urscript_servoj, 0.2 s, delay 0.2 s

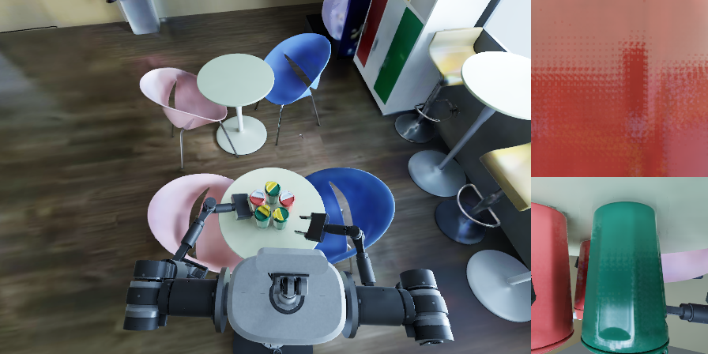R joints -95 81 85 -95 69 68 101, 445 -106 74, 28 84 -46, -95 31 0, 80. L joints -101 -90 109 -73 -76 54 -95, 568 117 41, 29 -90 -32, 95 30 0, 80. Camera -128 49 1456, 53 2 -85, 4 -100 0
servoj([-1.6596, 1.4074, 1.4809, -1.6642, 1.2046, 1.1924, 1.7705]) # right
rq_move(0) # right
servoj([-1.7645, -1.5729, 1.9015, -1.2695, -1.3214, 0.9445, -1.6635]) # left
rq_move(0) # left

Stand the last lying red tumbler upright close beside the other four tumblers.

servoj([-1.7549, -1.5560, 1.8931, -1.2910, -1.3271, 0.9568, -1.6691]) # left
